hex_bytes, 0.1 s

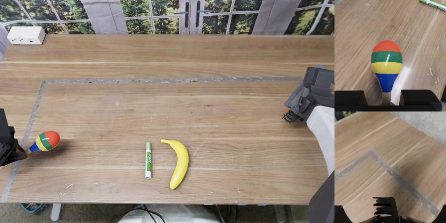R 438 686 402, 51 68 52, 71 0 -70, 48. L -441 684 246, 54 78 31, 50 -1 -86, 13. Camera 765, 0 87 50, 100 1 0

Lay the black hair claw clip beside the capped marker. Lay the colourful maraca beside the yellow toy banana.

8037F77FF800800800EB28AE8107FF84C77A7FAFFF
